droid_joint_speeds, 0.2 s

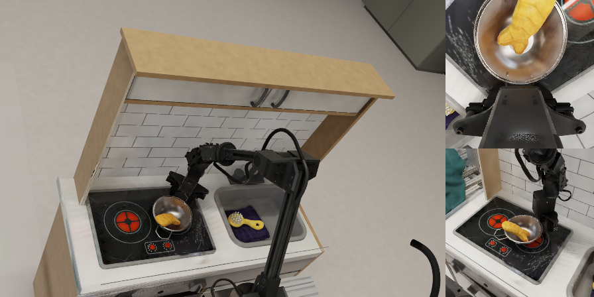R joints 0 29 19 1 43 -144, 329 -1 93, -2 0 -100, 61 79 -1, 34. Camera -204 498 912, 54 -53 -65, -33 -84 42

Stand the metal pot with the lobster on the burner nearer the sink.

[0.00, 0.00, -0.01, 0.00, 0.00, 0.00, 1.00]
